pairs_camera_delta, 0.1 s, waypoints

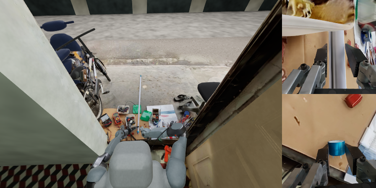R 76 519 1345, 9 44 90, 77 -60 22, 25. L -43 435 1414, 66 -6 75, 60 -55 -58, 29. Camera 1345, -1 -70 -71

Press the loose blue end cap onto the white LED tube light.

R: position x=-1 y=-4 z=-9 rotation rx=-0.4 ry=+0.1 rz=+0.0 grip=-13 | L: position x=+0 y=+0 z=+0 rotation rx=+0.0 ry=-0.1 rz=-0.3 grip=-16
